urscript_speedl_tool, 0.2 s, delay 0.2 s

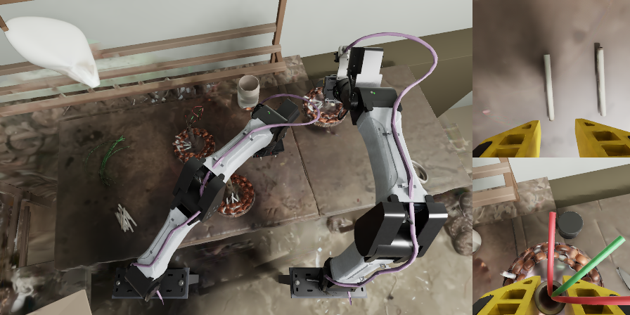R 266 619 480, 3 70 71, 100 -1 -2, 16. L 82 823 375, -1 99 15, 99 -1 16, 25. Camera 867, -1 92 39, 100 1 0

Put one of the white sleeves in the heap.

speedl(in_tool([0.000, -0.002, 0.000, 0.00, 0.00, 0.00]), a=5) # right
rq_move(255) # right
speedl(in_tool([-0.002, -0.003, 0.001, 0.01, 0.01, 0.00]), a=5) # left
rq_move(185) # left
